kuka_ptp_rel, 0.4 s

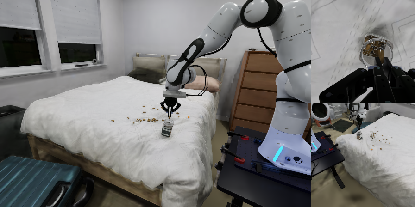R joints 17 25 -20 -123 18 147 45, 569 -24 153, 1 3 -100, 88 48 2, 9. Camera 172 800 564, 49 -80 -35, -84 -53 4

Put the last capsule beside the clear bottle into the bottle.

PTP_REL {A1 -0.21, A2 1.64, A3 0.46, A4 0.56, A5 0.81, A6 0.93, A7 -0.70}
GRIP(0.0)
